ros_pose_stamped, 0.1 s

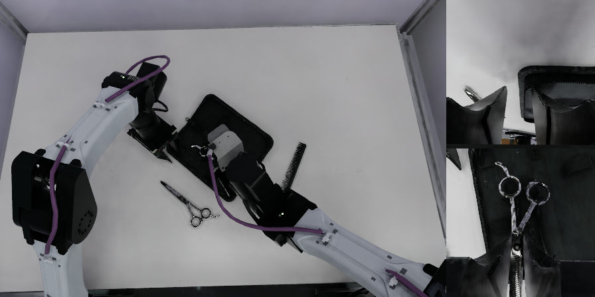R 318 -1 70, 64 49 -59, 61 -79 0, 12. L 368 134 16, -16 -11 -98, 74 -68 -5, 27. Camera 152 0 761, 29 0 -96, -2 -100 0
right_pose: {position: {x: 0.3184, y: -0.0006, z: 0.0701}, orientation: {x: -0.844, y: -0.286, z: -0.430, w: 0.147}}
right_gripper: {position: 0.0118}
left_pose: {position: {x: 0.3681, y: 0.1340, z: 0.0158}, orientation: {x: 0.910, y: 0.402, z: -0.095, w: 0.016}}
left_gripper: {position: 0.0268}

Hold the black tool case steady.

right_pose: {position: {x: 0.3222, y: 0.0058, z: 0.0682}, orientation: {x: -0.844, y: -0.287, z: -0.430, w: 0.146}}
right_gripper: {position: 0.0000}
left_pose: {position: {x: 0.3695, y: 0.1193, z: -0.0006}, orientation: {x: 0.912, y: 0.397, z: -0.102, w: 0.033}}
left_gripper: {position: 0.0000}
